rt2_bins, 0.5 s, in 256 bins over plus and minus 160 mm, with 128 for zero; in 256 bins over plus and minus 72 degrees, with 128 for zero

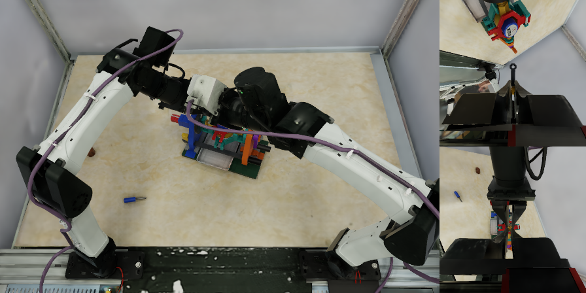R 287 1 309, 54 69 -47, 83 -35 44, 7. L 308 16 282, 15 -60 -78, 82 -37 44, 9. Camera -167 -35 953, 49 4 -87, 1 -100 -4

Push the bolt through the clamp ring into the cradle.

0 128 128 127 127 128 128 255 128 128 128 128 128 128 169
